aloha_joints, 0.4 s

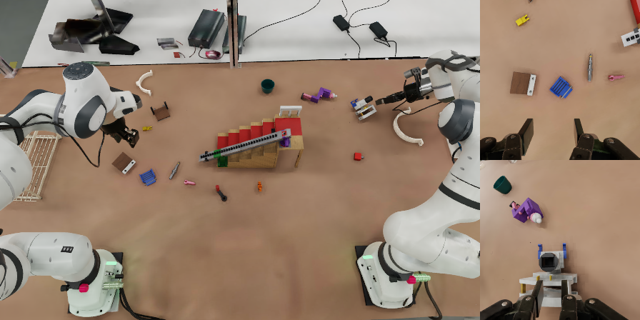R joints -26 45 3 -90 49 116 -84, 672 -638 82, 21 68 -71, 56 -67 -48, 25. L joints -3 -27 -19 -144 -8 118 6, 377 375 289, 1 0 -100, -36 -93 0, 51. Camera -157 -10 1206, 44 0 -90, -2 -100 -1
[-0.060, -0.463, -0.337, -2.511, -0.145, 2.059, 0.106, 0.59, -0.457, 0.782, 0.049, -1.571, 0.856, 2.027, -1.469, 0.28]

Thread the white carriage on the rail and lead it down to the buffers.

[-0.059, -0.450, -0.335, -2.503, -0.145, 2.061, 0.109, 0.59, -0.443, 0.787, 0.054, -1.571, 0.898, 2.040, -1.499, 0.27]
